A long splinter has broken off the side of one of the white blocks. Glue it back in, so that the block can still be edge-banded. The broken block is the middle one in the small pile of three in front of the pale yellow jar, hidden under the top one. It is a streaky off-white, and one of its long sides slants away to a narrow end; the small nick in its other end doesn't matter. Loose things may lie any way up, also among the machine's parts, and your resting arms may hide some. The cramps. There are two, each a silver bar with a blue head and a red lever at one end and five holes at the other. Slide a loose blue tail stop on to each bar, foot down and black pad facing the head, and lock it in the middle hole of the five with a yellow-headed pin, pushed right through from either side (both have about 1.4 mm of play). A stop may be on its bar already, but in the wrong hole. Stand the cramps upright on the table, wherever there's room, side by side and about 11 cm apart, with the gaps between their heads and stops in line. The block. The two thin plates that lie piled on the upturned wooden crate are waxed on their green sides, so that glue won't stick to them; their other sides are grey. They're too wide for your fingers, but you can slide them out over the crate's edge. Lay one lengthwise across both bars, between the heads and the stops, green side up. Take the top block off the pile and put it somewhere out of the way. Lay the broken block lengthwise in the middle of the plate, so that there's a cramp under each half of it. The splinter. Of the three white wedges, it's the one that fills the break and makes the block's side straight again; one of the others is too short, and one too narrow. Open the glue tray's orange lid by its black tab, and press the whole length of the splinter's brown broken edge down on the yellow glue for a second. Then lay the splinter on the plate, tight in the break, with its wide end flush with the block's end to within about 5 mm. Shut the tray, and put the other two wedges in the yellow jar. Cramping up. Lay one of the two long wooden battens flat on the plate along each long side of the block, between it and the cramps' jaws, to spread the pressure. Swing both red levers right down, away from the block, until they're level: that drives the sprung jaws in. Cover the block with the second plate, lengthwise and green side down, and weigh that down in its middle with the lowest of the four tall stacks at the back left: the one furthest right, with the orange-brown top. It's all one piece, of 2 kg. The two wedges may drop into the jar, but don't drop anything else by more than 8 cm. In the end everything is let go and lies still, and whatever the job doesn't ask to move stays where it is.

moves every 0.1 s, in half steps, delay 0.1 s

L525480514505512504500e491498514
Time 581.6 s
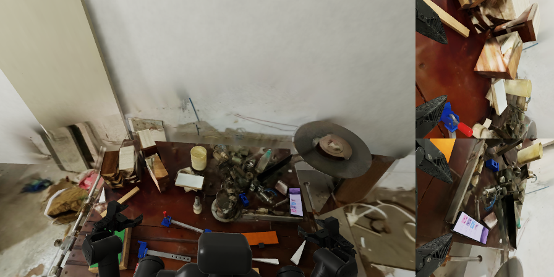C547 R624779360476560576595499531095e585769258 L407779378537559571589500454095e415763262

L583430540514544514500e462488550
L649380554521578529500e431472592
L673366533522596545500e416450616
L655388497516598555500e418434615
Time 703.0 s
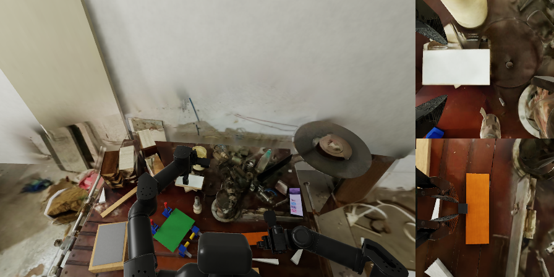C547 R571793335498598520600501506025e638700281 L472789429500600500481500402094e438708351

L503508508
L500504504
hold
hold
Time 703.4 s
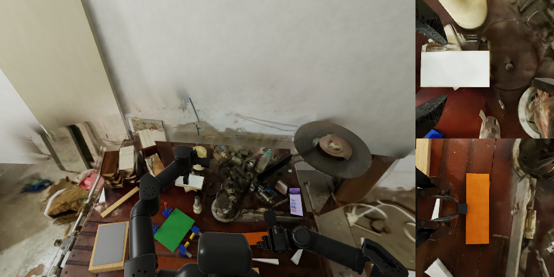C547 R571793335498598520600501506025e638700281 L472790429499600500481500402094e441708352

hold
L497528501
L497554501
L500556496
L500542496
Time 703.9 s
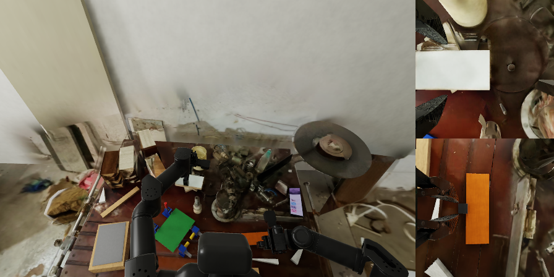C547 R571793335498598520600501506025e638700281 L472796430500600501481501402094e442711352

L498528499
L499524497
L499514497500498500460
L501506498500498500460
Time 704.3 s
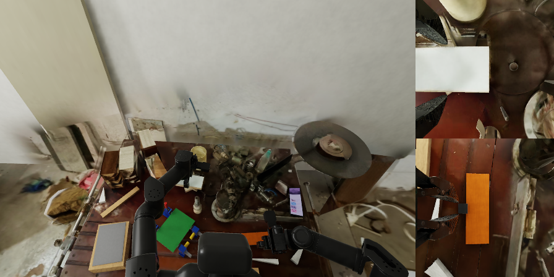C547 R571793335498598520600501506025e638700281 L472801430500600501481501402092e444714351

L500502500500500500460
L500502500500500500460
L500502500500500500460
L500502500500500500460
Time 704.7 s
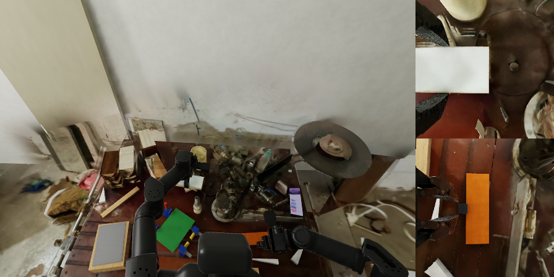C547 R571793335498598520600501506025e638700281 L472801430500600501481501402085e444714351

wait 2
L501486498
L501472498
L499438502
L497412507
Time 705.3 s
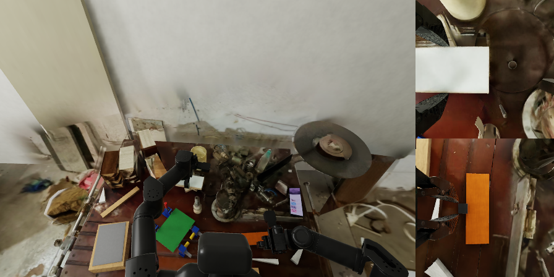C547 R571793335498598520600501506025e638700281 L472799429499600500481500402085e443713351

L498434510
L501470509
L499492502
L499494502
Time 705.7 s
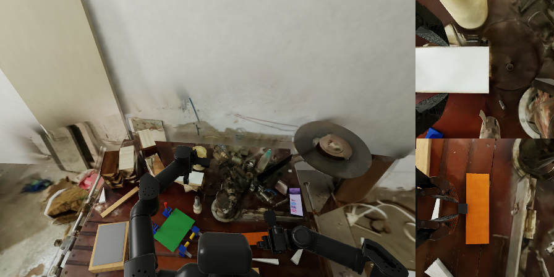C547 R571793335498598520600501506025e638700281 L472790430499600501481500402085e440708352

L499494502
L499494502
L499494502
L499496502
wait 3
L507492494498504495490e490498498
L519472477493512480490e462490494
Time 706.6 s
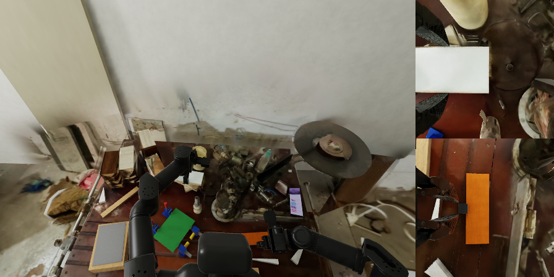C547 R571793335498598520600501506025e638700281 L472789429500600500481500402085e438707351

L534436460491524460490e428480486
L539388446493534446490e399472473
L536340432499544440490e386468461
L525306422511548438490e383468447
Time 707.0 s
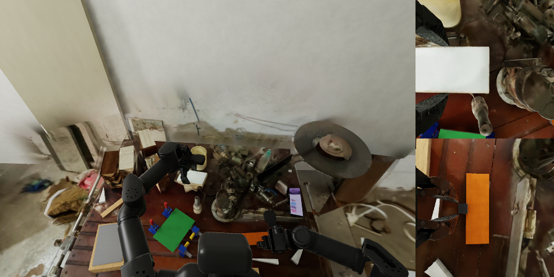C547 R571793335498598520600501506025e638700281 L480773419529595490462503408085e424704347

L505294412519548443490e387470438
L487310410527544452490e403474435
L484348419526536465490e428480443
L484408445518522481490e457488462
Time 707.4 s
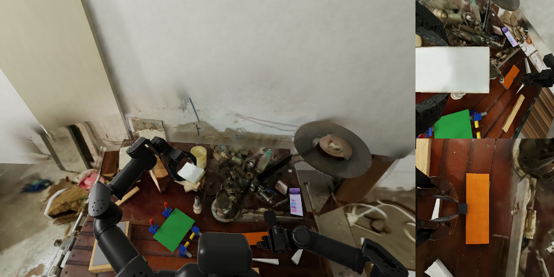C547 R571793335498598520600501506025e638700281 L481735401559580487440532427085e404698337

L496464477507510492490e484496485
L500494494
hold
hold
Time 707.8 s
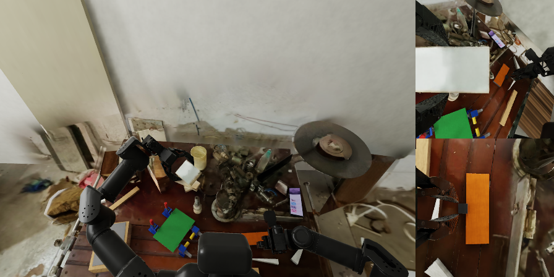C547 R571793335498598520600501506025e638700281 L479726397563577487437540433085e400697333

hold
L516510480498508499490e503506503
L548532428498532499490e510522508
L583558360498564495490e518544515
L596570301496586488490e525566518
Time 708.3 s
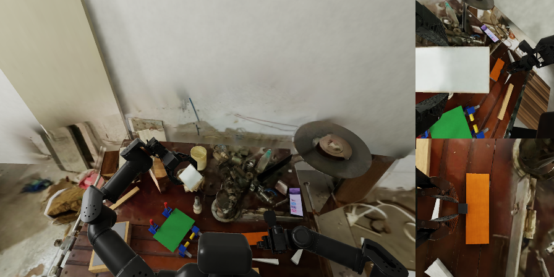C547 R571793335498598520600501506025e638700281 L485730387561576477428540444085e401700333

L582566270494594481490e529580513
L559548266495594473490e529584507
L530530289497584467490e527580502
L512516333499566470490e523566496
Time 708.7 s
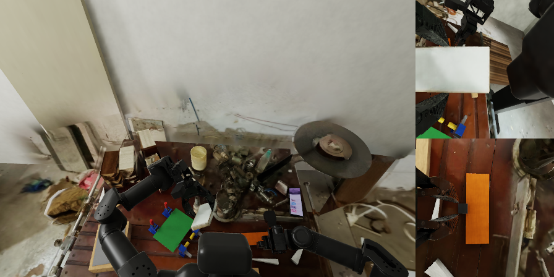C547 R571793335498598520600501506025e638700281 L499741343544568441415552496085e406714336

L502508398499540480490e515544495
L501502458499516491490e507520498
L500498489
hold
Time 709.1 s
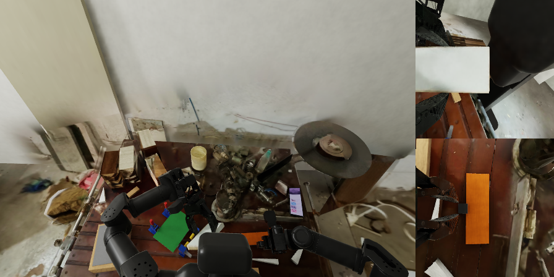C547 R571793335498598520600501506025e638700281 L500743326536563431423562516085e409722335

hold
hold
L503506497499500502490e504502501
L512526496500500511490e512504507
L524552492502498522490e524506516
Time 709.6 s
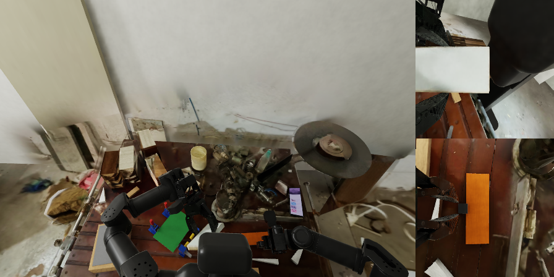C547 R571793335498598520600501506025e638700281 L501744325535564432422560516085e409722336

L535576487506498530490e535506522
L539594487512496537490e542504524
L543608488519494541490e550504527
L543616495525492541490e556502528
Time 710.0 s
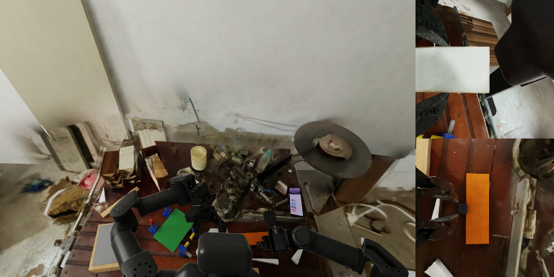C547 R571793335498598520600501506025e638700281 L508761324522575438410540516085e416723340

L539620504531490537490e560500527
L537616516537488533490e561498525
L537606527541488528490e564496524
L539592534543490521490e564494522
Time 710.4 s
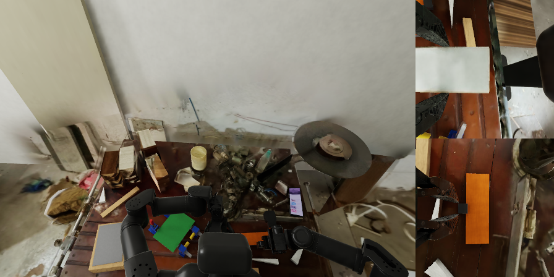C547 R571793335498598520600501506025e638700281 L516785328506591460401512512085e428723345

L537574538542492514490e558494517
L535556539540494509490e551494513
L532540535535496505490e543494510
L524526526525498501490e531494508
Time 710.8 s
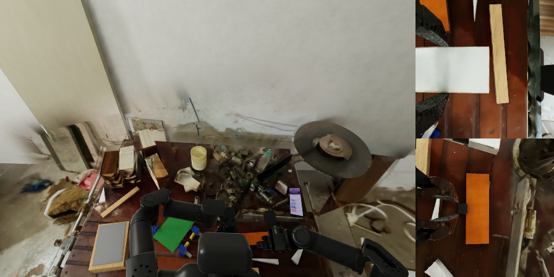C547 R571793335498598520600501506025e638700281 L524799337500599488400500507085e438723348

L513514516515500499490e518494504
L504504506506500500490e506496502
hold
hold
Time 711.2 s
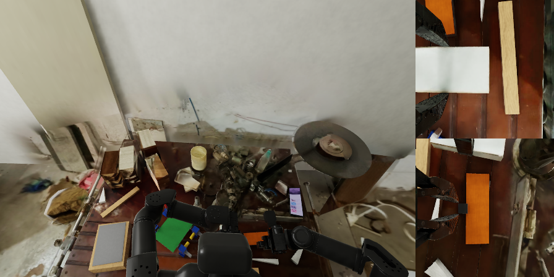C547 R571793335498598520600501506025e638700281 L526802339500600497400500506085e442722349

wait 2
L500522500
L500544500
L497546497
L497534497
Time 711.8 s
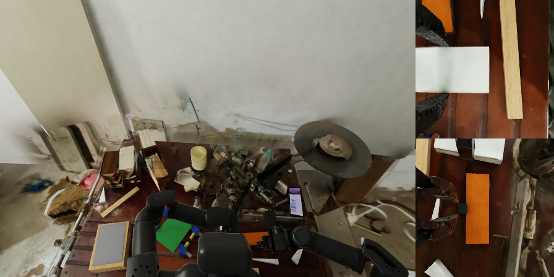C547 R571793335498598520600501506025e638700281 L527806340500600498400500506085e443723348

L500520500
L498514499
L501508498500500500514
L499506497500500500510
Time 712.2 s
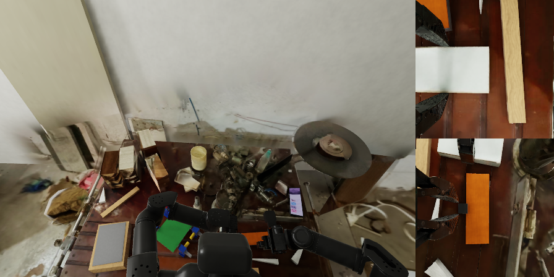C547 R571793335498598520600501506025e638700281 L527810340500600498400500506085e443725348

L501504498500500500508
L498504499500500500505
hold
L499504497
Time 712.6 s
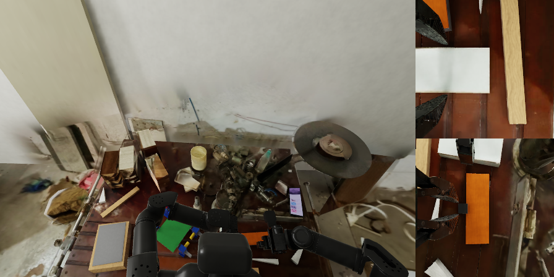C547 R571793335498598520600501506025e638700281 L527810340500600498400500506093e443725348

hold
hold
L500472500
L499442502
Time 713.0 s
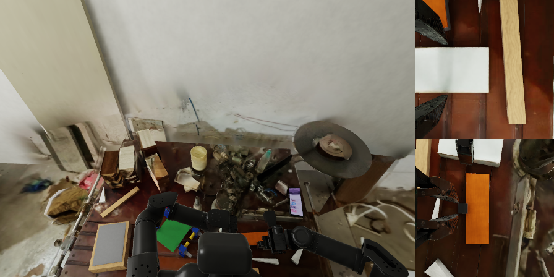C547 R571793335498598520600501506025e638700281 L526810339499600498400500506094e443725348

L503406508
L503388508
L506426507
L505470508
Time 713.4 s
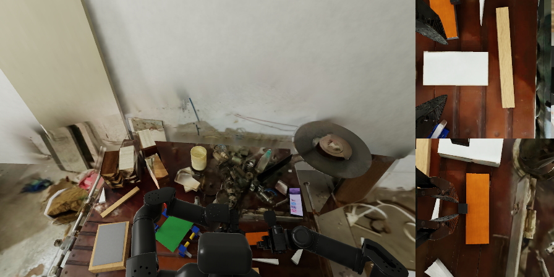C547 R571793335498598520600501506025e638700281 L526794339499600497400499506094e442719350

L499496504
L499496502
hold
hold
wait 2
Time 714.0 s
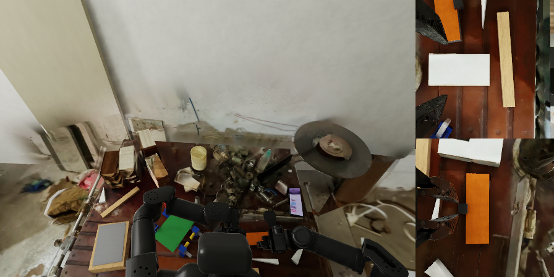C547 R571793335498598520600501506025e638700281 L527792339500600498400500506094e440717350

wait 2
L470470517
L440438533
L430424550
L432426551e427430490
L428430556e429428484
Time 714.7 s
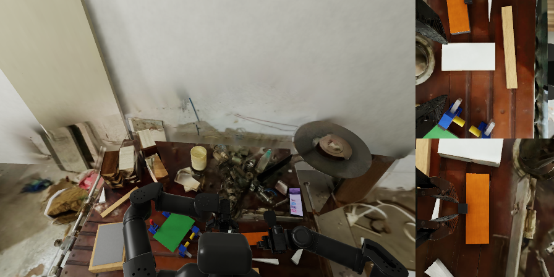C547 R571793335498598520600501506025e638700281 L515781345500600497400500506094e430711349

L425432564
L435448559504490501500
L447460555506480502500
L452466548506478502500e465456480
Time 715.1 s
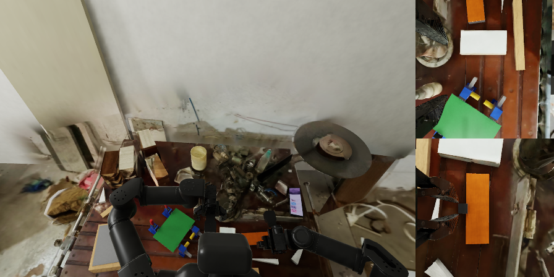C547 R571793335498598520600501506025e638700281 L501769356499600499400499502094e417701345

L472478530504486501500e479458488
L467482537506486502500
L460484545506482502500
L449478556505476504500
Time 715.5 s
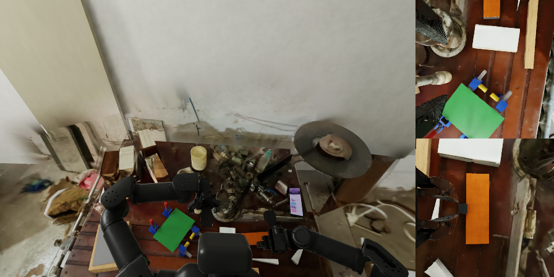C547 R571793335498598520600501506025e638700281 L494764363498600502400498491094e413695342

L470486534504486501500e489474489
L474492540504486501500e491472490
L461496552505482504500
L454494564505476504500
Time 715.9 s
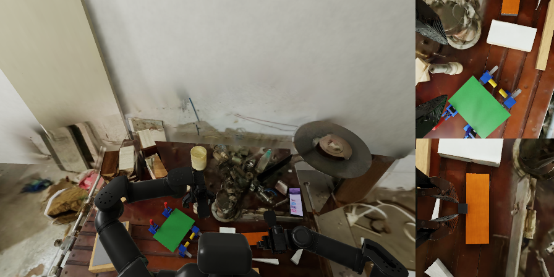C547 R571793335498598520600501506025e638700281 L487761372496600504402497479094e409691340

L471498538504484501500
L474504540504486501500
L469512553505482504500e504486501
L465514566505476504500e507484503
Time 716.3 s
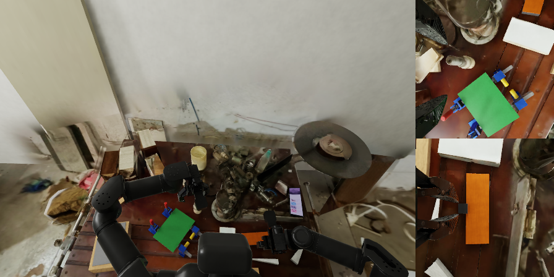C547 R571793335498598520600501506025e638700281 L481761382494600507406497466094e408690339

L476508540503486503500
L480514542504486501500
L479522556506482502500
L473530565503478503500
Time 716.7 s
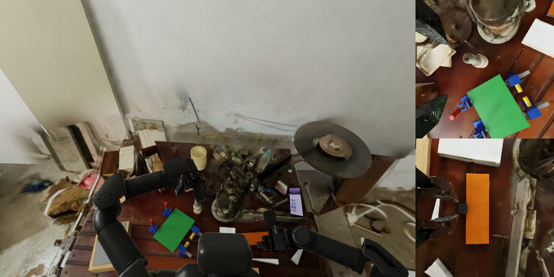C547 R571793335498598520600501506025e638700281 L476763392492599510411497455094e409689340

L484524537501486503500
L487528536503486503500
L485534550503482503500
L482542559503478503500
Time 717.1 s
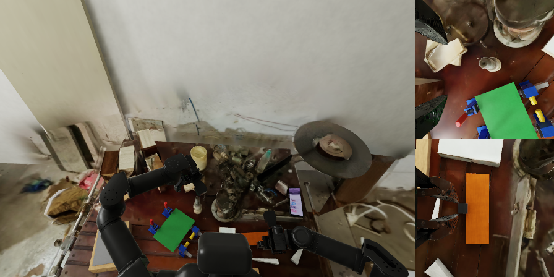C547 R571793335498598520600501506025e638700281 L472767402489599511417497444094e412690342

L488530536503486503500
L492534533501488503500
L491540548503482503500
L485550556505478504500
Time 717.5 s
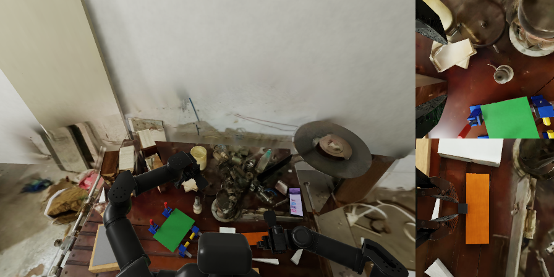C547 R571793335498598520600501506025e638700281 L470773412486598512424498435094e417693345

L492536533501488503500
L494538532501488503500
L496544545503482503500
L493552547503480503500
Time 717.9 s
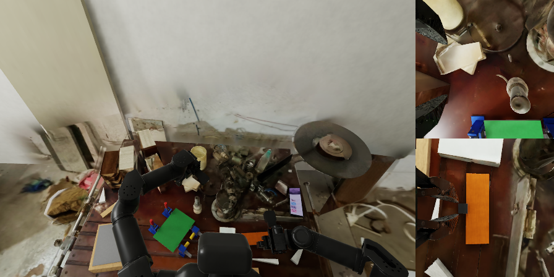C547 R571793335498598520600501506025e638700281 L468780421484598513433499426094e424697348

L495538530503486503500
L495532524501490503500
L499530525501490503500
L498532523501490503500
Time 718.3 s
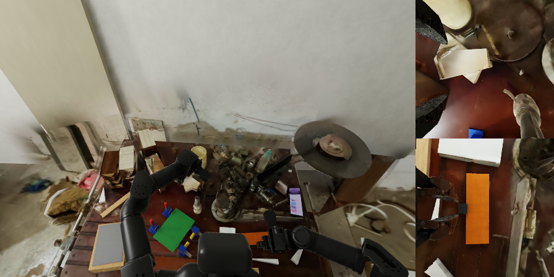C547 R571793335498598520600501506025e638700281 L468786428481597514440499420094e432701351

L500528517501492503500
L497522514501494503500
L498518510502494501500
L499516508
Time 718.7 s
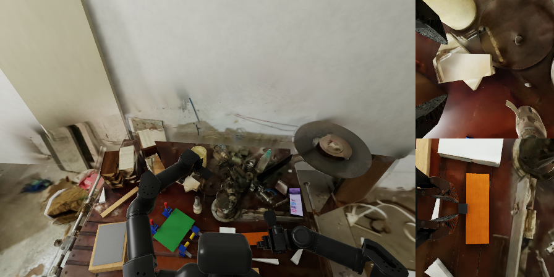C547 R571793335498598520600501506025e638700281 L467790432479597514445500417094e438704352

L500514506
L502512507499498502500
L500512506
L500514504500496500500
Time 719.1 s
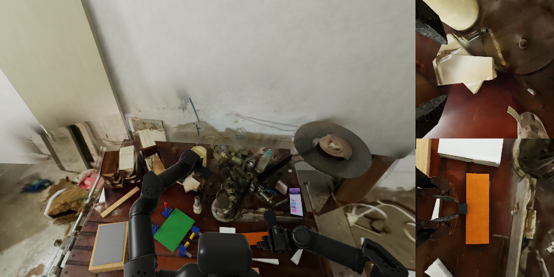C547 R571793335498598520600501506025e638700281 L467792434478597514447500415094e440706352

L499512504
L502508501
L503506499
L503504499
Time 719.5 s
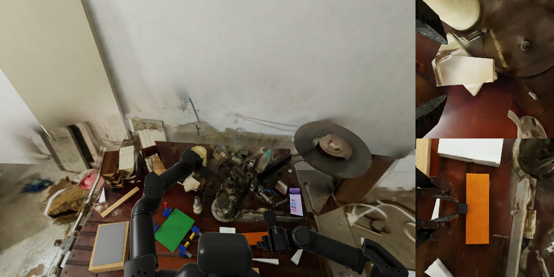C547 R571793335498598520600501506025e638700281 L467793434478597514448501414094e442707352

L503504499
L503504499
L503504499
hold
hold
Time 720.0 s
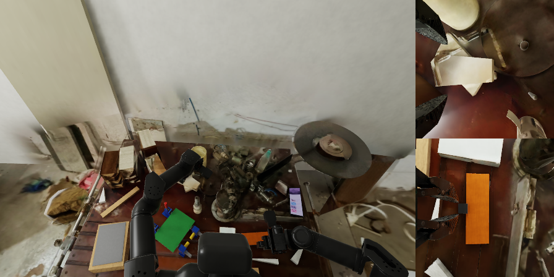C547 R571793335498598520600501506025e638700281 L467794434478597514448500414094e442707352

hold
L496526500
L490552503
L487554500
L489540500
L493526502
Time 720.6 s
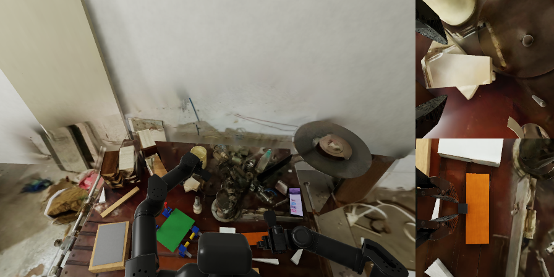C547 R571793335498598520600501506025e638700281 L466801435479597514448501415094e445711352

L494522500
L496512500499500502460
L498506499499500502460
L498500499499500502460
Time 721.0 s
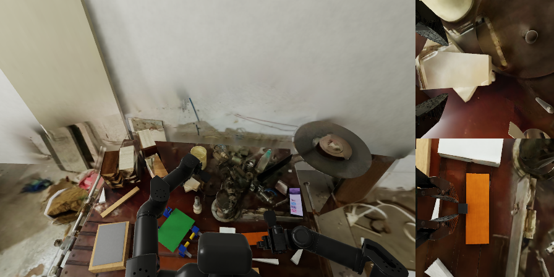C547 R571793335498598520600501506025e638700281 L466805435478597513448500415082e447713351

L496500499499500502460
L495496502502500501460
L497494503502498501460
L497496501500500500460e501504498
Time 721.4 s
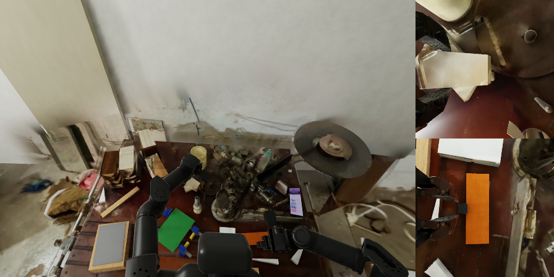C547 R571793335498598520600501506025e638700281 L466805435478597513448500414070e447714351

L497496501
hold
L497484501
L497470501
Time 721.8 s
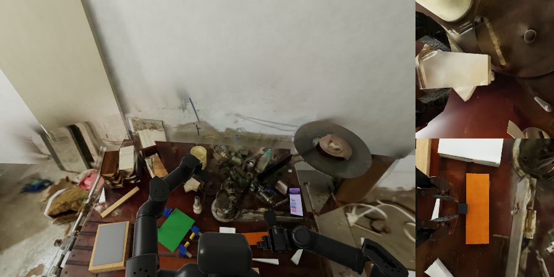C547 R571793335498598520600501506025e638700281 L466804434478597513448500415070e446713351

L498436506
L498412506
L501436509
L502472507
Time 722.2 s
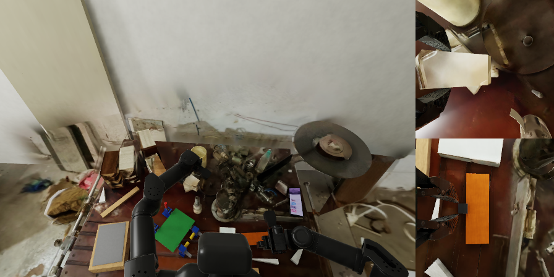C547 R571793335498598520600501506025e638700281 L465794434478597513448499414070e442708352

L499496502
L499496502
L499496502
L499496502
L499496502
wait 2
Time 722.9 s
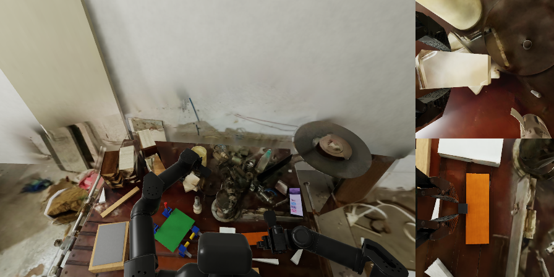C547 R571793335498598520600501506025e638700281 L466792435478597513448500415070e441707352

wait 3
L499498502500502500490e496500499
L500492504503510497490e482496497
L503486508505520491490e460490493
L505472510509530488490e442484489
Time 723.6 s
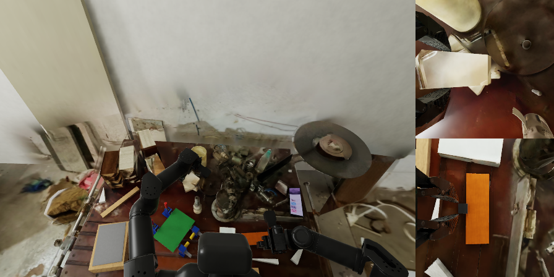C547 R571793335498598520600501506025e638700281 L466791435480597516444502417070e438706351

L509454510513538483490e425480483
L515438501516544480490e410476472
L518420487520550480490e401474463
L525404469525558479490e394474452
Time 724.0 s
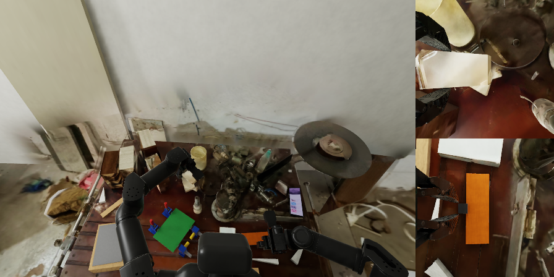C547 R571793335498598520600501506025e638700281 L468781436498596528424517438070e423702347

L524390447527562478490e391474437
L519382422529564481490e393474426
L511380397529564485490e398478414
L503388373529564492490e406482405
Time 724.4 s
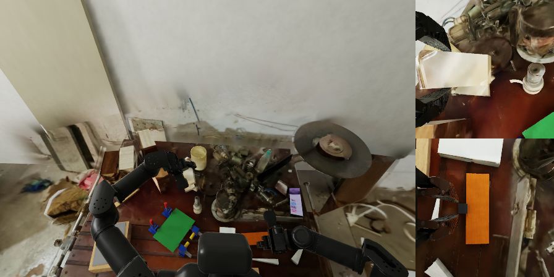C547 R571793335498598520600501506025e638700281 L472760423527587540409536482070e402698334

L493404354529562498490e417486398
L482426344526560505490e427490393
L473452340524554511490e440494394
L464474345520548516490e452500396
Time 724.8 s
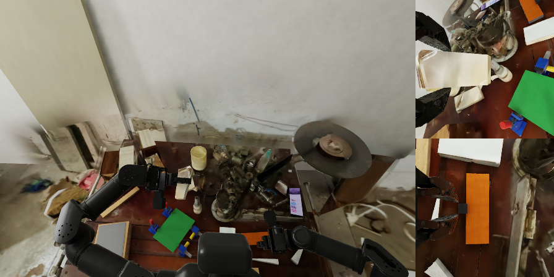C547 R571793335498598520600501506025e638700281 L470744393545580540411535529070e385695314

L460492357514542518490e463502405
L460504380510534519490e473504417
L462512402508524518490e481506431
L470514427506516513490e488506446
